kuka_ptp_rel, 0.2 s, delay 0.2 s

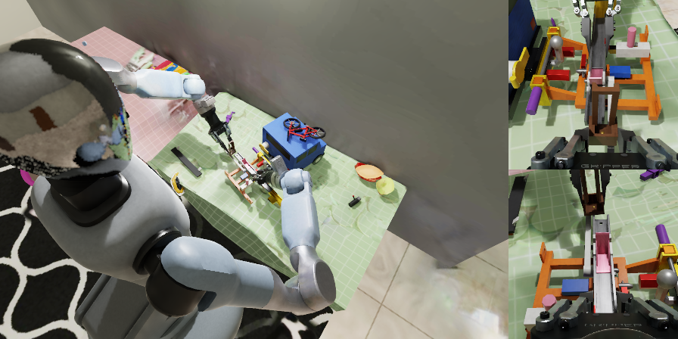R joints -20 59 -30 79 22 -24 -44, 484 49 68, 10 72 -69, 98 -18 -4, 24. L joints -11 -41 73 -61 -42 -19 61, 498 200 87, -6 -70 -72, -99 13 -5, 30. Camera -15 -393 1122, 41 36 -84, 67 -75 0

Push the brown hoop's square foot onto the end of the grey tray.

R: GRIP(0.0)
L: PTP_REL {A1 0.05, A2 -2.41, A3 0.10, A4 3.65, A5 -0.45, A6 -0.48, A7 2.56}
L: GRIP(0.0)
